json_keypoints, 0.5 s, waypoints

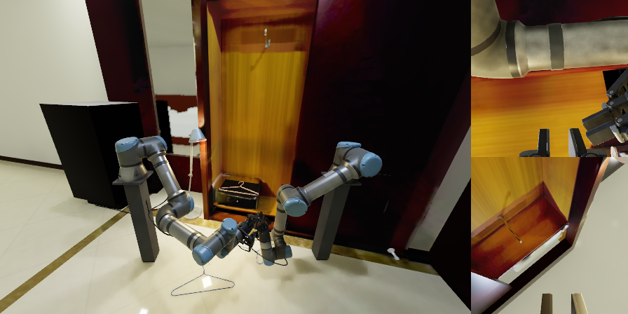R -19 -146 413, 43 20 88, -41 91 0, 17. L -117 -104 463, 73 -68 -2, 4 6 -100, 18. Camera -946 57 1168, 93 -3 -35, -3 -100 2
{"right": {"points": [-71.1, -169.5, 307.3, -11.4, -162.7, 412.8, -26.4, -129.3, 412.8]}, "left": {"points": [-204.5, -22.4, 465.4, -115.9, -102.8, 444.6, -117.3, -105.3, 482.1]}}

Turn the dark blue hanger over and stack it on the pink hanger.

{"right": {"points": [-71.2, -169.2, 307.4, -11.4, -162.9, 412.9, -26.6, -129.0, 412.9]}, "left": {"points": [-236.7, 0.8, 371.1, -186.3, -96.6, 319.1, -205.6, -113.8, 345.7]}}
